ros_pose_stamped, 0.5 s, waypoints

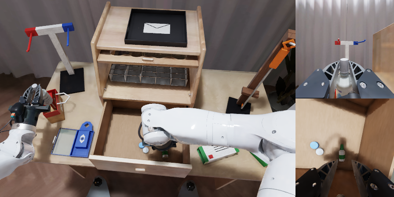R 344 -100 85, 11 -16 -98, 11 -98 17, 38. L 517 432 218, 99 5 14, 5 -100 0, 23. Camera 83 -40 821, 56 3 -83, 5 -100 0
right_pose: {position: {x: 0.3441, y: -0.0999, z: 0.0854}, orientation: {x: 0.993, y: 0.061, z: 0.048, w: 0.085}}
right_gripper: {position: 0.0380}
left_pose: {position: {x: 0.5166, y: 0.4324, z: 0.2181}, orientation: {x: -0.654, y: -0.016, z: -0.756, w: 0.021}}
left_gripper: {position: 0.0234}

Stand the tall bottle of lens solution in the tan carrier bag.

right_pose: {position: {x: 0.3439, y: -0.0996, z: 0.0855}, orientation: {x: 0.993, y: 0.062, z: 0.048, w: 0.085}}
right_gripper: {position: 0.0383}
left_pose: {position: {x: 0.5130, y: 0.4331, z: 0.1703}, orientation: {x: -0.668, y: -0.018, z: -0.744, w: 0.018}}
left_gripper: {position: 0.0000}
